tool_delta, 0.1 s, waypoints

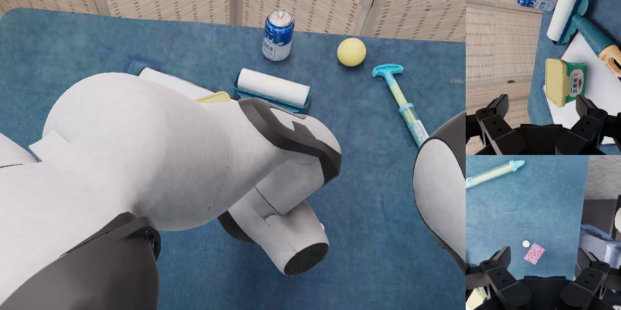R 264 553 227, -1 100 2, -8 2 -100, 85. L -10 742 459, -33 39 86, 14 92 -36, 85. Camera 876, 0 88 48, 100 0 0

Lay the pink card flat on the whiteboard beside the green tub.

L497505504499500501500
